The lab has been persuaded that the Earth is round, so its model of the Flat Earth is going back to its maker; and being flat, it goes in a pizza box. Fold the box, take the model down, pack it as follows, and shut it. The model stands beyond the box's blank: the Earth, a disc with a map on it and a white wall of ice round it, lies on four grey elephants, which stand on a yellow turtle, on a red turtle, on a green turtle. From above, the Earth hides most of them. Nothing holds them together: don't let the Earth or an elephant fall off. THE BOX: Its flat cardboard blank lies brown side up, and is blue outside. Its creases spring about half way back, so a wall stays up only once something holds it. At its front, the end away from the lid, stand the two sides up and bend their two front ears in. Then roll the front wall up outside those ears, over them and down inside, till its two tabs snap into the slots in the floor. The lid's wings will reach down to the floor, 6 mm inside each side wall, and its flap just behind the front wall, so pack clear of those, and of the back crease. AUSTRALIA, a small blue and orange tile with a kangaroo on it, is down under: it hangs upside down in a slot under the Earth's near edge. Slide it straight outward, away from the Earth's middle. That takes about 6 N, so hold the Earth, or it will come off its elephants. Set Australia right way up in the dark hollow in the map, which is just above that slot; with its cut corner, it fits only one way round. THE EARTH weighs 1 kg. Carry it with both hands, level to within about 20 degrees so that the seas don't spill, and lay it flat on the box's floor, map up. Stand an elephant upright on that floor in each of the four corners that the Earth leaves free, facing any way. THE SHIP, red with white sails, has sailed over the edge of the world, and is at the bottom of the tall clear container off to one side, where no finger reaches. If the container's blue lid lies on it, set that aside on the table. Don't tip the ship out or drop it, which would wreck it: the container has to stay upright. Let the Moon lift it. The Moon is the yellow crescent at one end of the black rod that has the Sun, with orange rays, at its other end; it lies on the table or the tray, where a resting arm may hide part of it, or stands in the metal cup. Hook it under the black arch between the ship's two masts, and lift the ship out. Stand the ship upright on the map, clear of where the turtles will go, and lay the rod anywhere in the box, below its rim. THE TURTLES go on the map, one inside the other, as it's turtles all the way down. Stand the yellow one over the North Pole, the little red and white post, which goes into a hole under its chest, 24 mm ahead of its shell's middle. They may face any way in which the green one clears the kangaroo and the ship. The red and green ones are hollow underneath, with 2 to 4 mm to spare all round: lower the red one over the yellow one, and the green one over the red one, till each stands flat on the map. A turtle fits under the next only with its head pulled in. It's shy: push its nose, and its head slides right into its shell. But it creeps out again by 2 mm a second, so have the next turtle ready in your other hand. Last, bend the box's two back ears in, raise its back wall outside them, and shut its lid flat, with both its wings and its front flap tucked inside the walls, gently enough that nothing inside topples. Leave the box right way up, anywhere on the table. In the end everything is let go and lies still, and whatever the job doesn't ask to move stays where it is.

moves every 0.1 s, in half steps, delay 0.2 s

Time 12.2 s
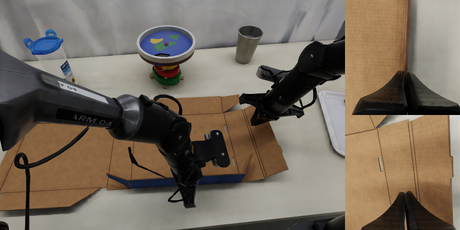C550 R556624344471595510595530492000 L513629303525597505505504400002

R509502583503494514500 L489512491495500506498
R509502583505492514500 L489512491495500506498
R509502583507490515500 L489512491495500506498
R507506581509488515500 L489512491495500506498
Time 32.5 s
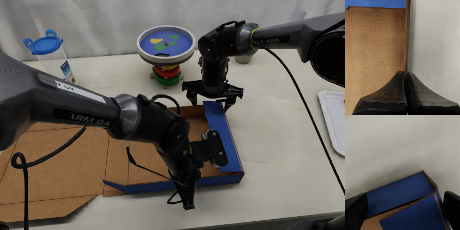C550 R529628359506600507596496474083 L511629301523597503510500400002

R502494502505502514500 L500512504504508502498
R502490504509506529500 L500512502504508502498
R502486502510504541500 L500510504504508502498
R504484500510502545500 L500510504504508502498
R507486493508494543500 L500510504504508502498
R507488491508488543500 L500510504504508502498
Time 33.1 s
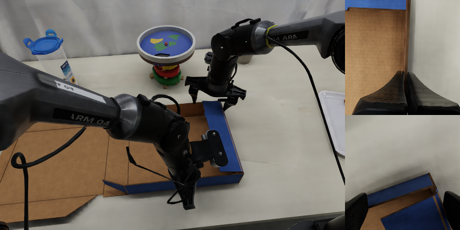C550 R529627360490599512595513472083 L511629301523597503510500400002

R507490487506480541500 L500512502504508502498
R508490483507474539500 L500510502504508502498
R506490480505472539500 L500510504504508502498
R506488478505470539500 L500512504504508502498
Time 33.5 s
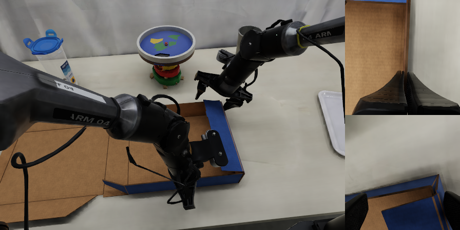C550 R529624360462591516589540480083 L511629301523597503510500400002

R504488476505470539500 L500510504504508502498
R503486468502468540500 L500510502504508502498
R499486464500466540500 L500512502504508502498
R497488462498466542500 L500512504504508502498
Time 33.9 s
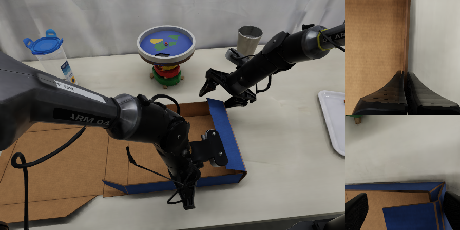C550 R531622361446582517582556493083 L511629301523597503510500401002

R493494463495474532500 L500510504504508502498
R491496465494482520500 L500510502504508502498
R495504467491488513487 L500510502504508502498
R499510468491490511487 L500512504504508502498
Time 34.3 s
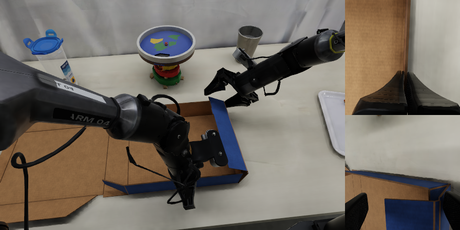C550 R532621360432572513573568505083 L511629301523597503510500401002

R503514468489490513478 L500512504504508502498
R503514468489490513484 L500510504504508502498
R499516464488490497482 L500510502504508502498
R494516459490490481489 L500512502504508502498
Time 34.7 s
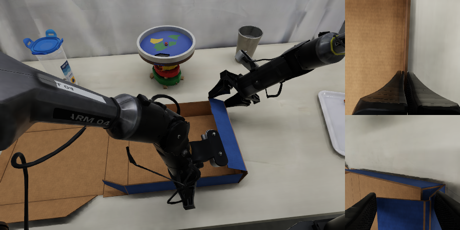C550 R534622360431571513572569506060 L511629301523597503510500401002

R492516457489492467488 L500512504504508502498
R492516457490492459493 L500510504504508502498
R496516459490492455492 L500510504504508502498
R499518462490494453495 L500510502504508502498
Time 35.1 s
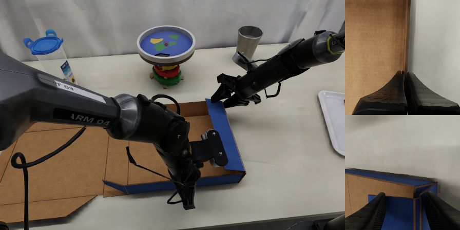C550 R535624360440579513580560506041 L511629301523597503510500401002

R503520462488494451493 L500512502504508502498
R507522463488496451495 L500512504504508502498
R513526463488496449491 L500510504504508502498
R517530463487498447493 L500510504504508502498
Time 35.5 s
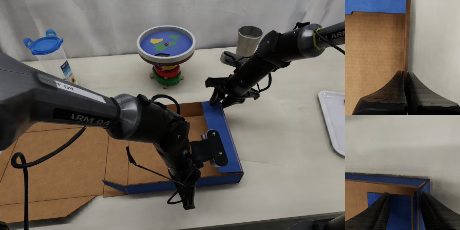C550 R534625359462591514592538507033 L511629301523597503510500401002

R523536464487498447489 L500510504504510500498
R529542464487500447491 L500510504504510500498
R527540462485500461494 L500512502504510502498
R523536462484500474500 L500512502504510502498
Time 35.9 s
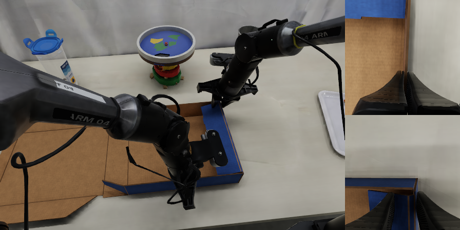C550 R535626359485598516599514507022 L511629301523597503510500401002

R527542462481500482500 L500512502504510502498
R529548462481500486500 L502510502504510500498
R529552462481500486500 L500510502504510500498
R531558463481500486504 L500512502504510502498
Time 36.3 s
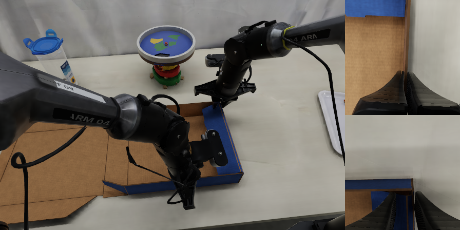C550 R535626359493598517600506507020 L511629301523597503510500401002

R533562463481500486500 L500512502504510502498
R533564463481500486500 L502510502504510502498
R533552463481500486500 L500510502504510502498
R533542465483502488500 L500512502504510502498
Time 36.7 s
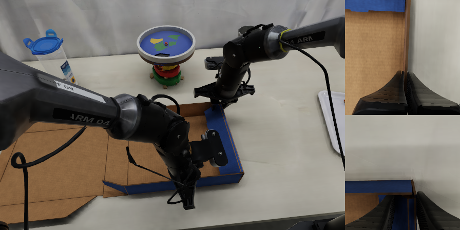C550 R535629359494598516600505507023 L511629301523597503510500401002

R533536465483502488500 L500512502504510502498
R533534465483502488500 L500510502504510500498
R531534465483500488500 L500510502504510500498
R531534465483500488500 L500512502504510502498
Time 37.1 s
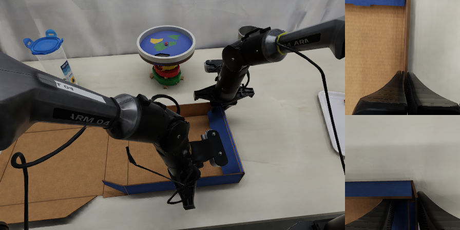C550 R535631359494599516600505508024 L511629301523597503510500401002

R527528466485500489486 L500512502504510502498
R520516474489500491486 L500510502504510502498
R516504483493500493483 L500510502504510502498
R513504485493500493487 L502512502504510500498
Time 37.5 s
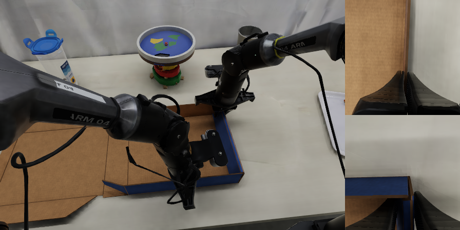C550 R536634357496599513600503508015 L511629301523597502510500401002

R509504485492502495491 L502510502504508500498
R507502485494502497492 L502510502504508500498
R507502485494502497492 L500512502504508502498
R507502487494502497492 L500512504504508502498
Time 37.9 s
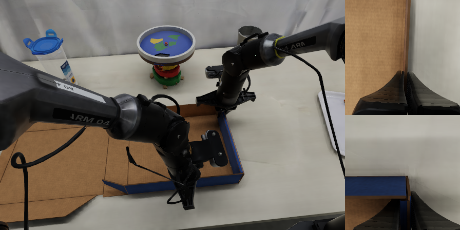C550 R537634356497599512600502509008 L511629301523597502510500400002

R507502487494502497492 L500510504504508500498
R507502487494502497492 L502510502504508500498
R507502487494502497492 L502512502504508502498
R507502487494502497492 L502512502504508502498
R507502487494502497492 L500510504504508500498
R507502487494502497492 L500510504504508500498
R507502487494502497492 L500510504504508502498
R507502487494502497492 L502512502504508502498
R507502487494502497514 L502510502504508500514
R507502487494502497500 L502510502504508500510
R507502489 L504508504504508500507
R493492513506500503492 L522486520511508491500
R488488523510500505491 L528478525511504489500
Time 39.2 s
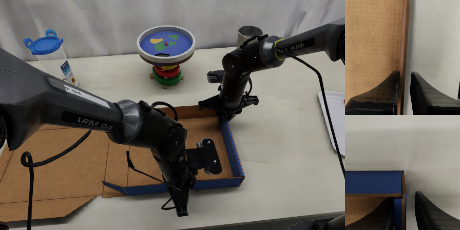C550 R540636352501600506600499508021 L507633298517599498509496400012

R488488523510500505495 L526480522509502491500
R488488521510498505500 L520484518507500491500
R490490519508498505500 L513488511505500494500
R493492513506498503500 L506492505
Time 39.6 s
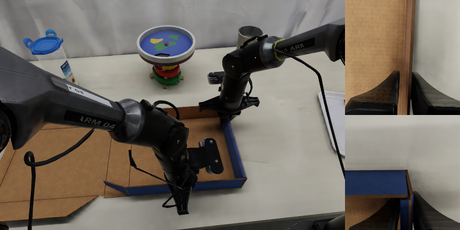C550 R539636352500600506600499507013 L509632300519598500506499400012

R497494508504498500511 L504496502502498498512
R498496504502500500511 L502498500500498498511
R498498502502500500506 L500500500500498500506
hold
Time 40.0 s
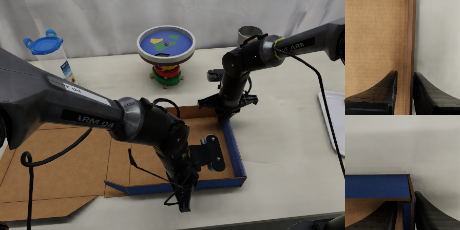C550 R539635354499600508600500507020 L510632301521598502506500400020

hold
hold
R502474496 L496476500500500500500
R502450496 L492450503502498498500
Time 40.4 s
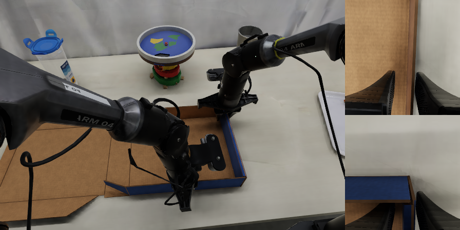C550 R539635354499600509600500507023 L510632301521598502506501400023

R496432504502496502500 L488440521507486489500
R489428511504494502500 L485444537512476481500
R478436526509490507500 L483462553516468477505
R469444535513486509500 L483476559516464475505
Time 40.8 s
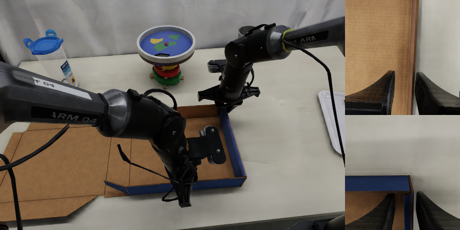C550 R538626357497599513600502508023 L509623304526596507511505401023

R466454539515486511500 L482488563516462475500
R468460541515486511500 L482494565516460475500
R466458545519486512495 L482494569516460475500
R461454551521484512495 L481494573518458476500
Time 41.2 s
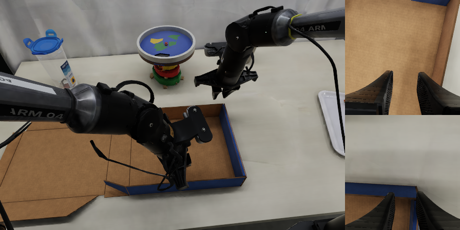C550 R534618362492598519599505514023 L507620312535591521528511405027

R457450554523484512495 L481494577518458476500
R457450556523484512500 L479494578520460474500
R457454556523484510500 L477496580518460474500
R457458556523484510500 L475500580518460474500
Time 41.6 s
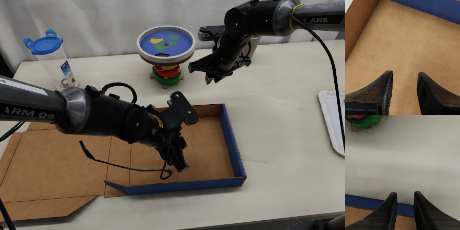C550 R527608372483593532597509524017 L505617326541582541553516416027

R457462556521484508495 L477502574516466473505
R459462557521484508495 L480502568518470478505
R457460554523484508495 L478502568518468478500
R453460554523484508500 L478502568520470480500
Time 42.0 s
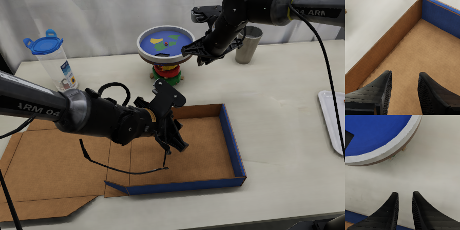C550 R522601381476588542594510532014 L502617337541572556569516429030

R453468556524484506500 L474502572520468478500
R455476556522486504500 L473500574520468478500
R455490556520486502500 L473498574522470478500
R453500558518486502500 L475494574522472478500
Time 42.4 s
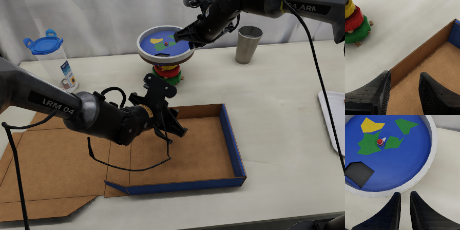C550 R515593390469580551591509540010 L499616348539560570580514442031

R451512560518484502500 L477490580526472474500
R449520560518484500500 L475490582530472475500
R462520541512488499500 L481492561524478482500
R467518535510490501490 L481492555522480484505
